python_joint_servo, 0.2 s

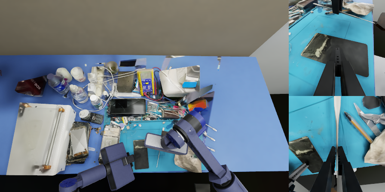R joints -8 95 52 -67 22 105 52, 505 -83 42, -2 0 -100, -24 -97 1, 4. L joints -14 65 18 -94 -36 17 -31, 468 20 22, 26 -73 -63, -94 -34 0, 0. Camera 474 14 726, 37 -5 -93, -3 -100 4
right.servo_j([-0.134, 1.665, 0.915, -1.178, 0.381, 1.832, 0.911])
right.gripper.move(0.004)
left.servo_j([-0.251, 1.143, 0.308, -1.644, -0.630, 0.292, -0.537])
left.gripper.move(0.000)

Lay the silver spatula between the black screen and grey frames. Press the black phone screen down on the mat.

right.servo_j([-0.135, 1.665, 0.917, -1.184, 0.382, 1.833, 0.917])
right.gripper.move(0.000)
